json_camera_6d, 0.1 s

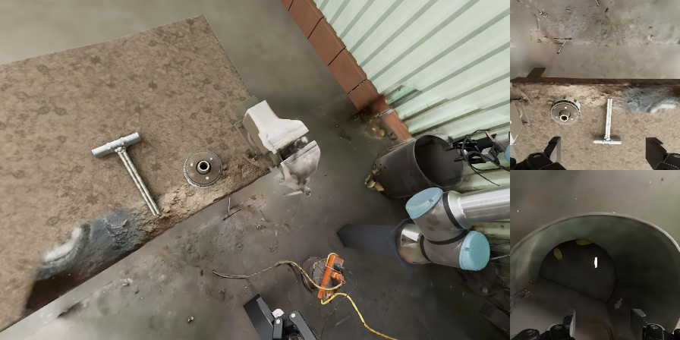R 913 -73 1030, -26 19 95, -65 -76 -2, 60. L -30 203 290, -47 -22 85, -82 47 -33, 88. Camera 1128, 26 -19 -95
{"right": {"position": [0.913, -0.073, 1.030], "rotation": [-0.712, 0.624, -0.323, -0.652, -0.757, -0.024], "gripper": 0.060}, "left": {"position": [-0.030, 0.203, 0.290], "rotation": [0.326, 0.856, 0.402, -0.818, 0.468, -0.333], "gripper": 0.088}}

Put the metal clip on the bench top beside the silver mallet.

{"right": {"position": [0.912, -0.072, 1.030], "rotation": [-0.712, 0.623, -0.324, -0.653, -0.757, -0.024], "gripper": 0.060}, "left": {"position": [-0.034, 0.200, 0.294], "rotation": [0.323, 0.858, 0.399, -0.819, 0.464, -0.336], "gripper": 0.088}}
